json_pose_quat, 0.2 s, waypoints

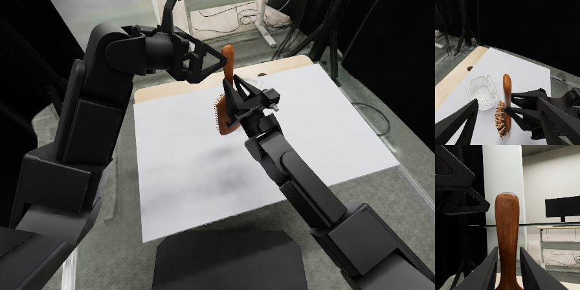R 561 0 254, 79 47 39, 54 -84 -7, 26. L 558 43 327, 44 -81 -39, -81 -55 22, 73. Base. Camera 217 25 572, 49 2 -87, 0 -100 -2
{"right": {"position": [0.561, 0.000, 0.254], "rotation": [0.252, -0.537, -0.127, -0.795], "gripper": 0.026}, "left": {"position": [0.558, 0.043, 0.327], "rotation": [0.335, 0.763, -0.338, 0.438], "gripper": 0.073}, "base": [0.000, 0.000, 0.000]}

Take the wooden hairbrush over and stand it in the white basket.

{"right": {"rotation": [0.252, -0.538, -0.127, -0.795], "gripper": 0.000}, "left": {"position": [0.565, 0.030, 0.319], "rotation": [0.336, 0.765, -0.337, 0.435], "gripper": 0.064}}
